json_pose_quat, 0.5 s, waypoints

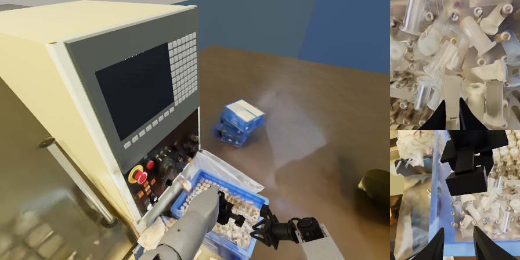R 475 -156 238, 27 72 -64, 80 -53 -26, 31. L 569 -65 129, -4 -29 -96, -80 58 -14, 14. Base. Camera 155 61 1049, 76 1 -65, -1 -100 -3
{"right": {"position": [0.475, -0.156, 0.238], "rotation": [0.301, -0.821, -0.379, -0.303], "gripper": 0.031}, "left": {"position": [0.569, -0.065, 0.129], "rotation": [0.082, 0.444, -0.884, 0.121], "gripper": 0.014}, "base": [0.000, 0.000, 0.000]}

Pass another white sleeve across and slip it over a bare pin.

{"right": {"position": [0.474, -0.156, 0.237], "rotation": [0.301, -0.821, -0.379, -0.302], "gripper": 0.032}, "left": {"position": [0.568, -0.068, 0.173], "rotation": [0.149, 0.482, -0.841, 0.195], "gripper": 0.008}}
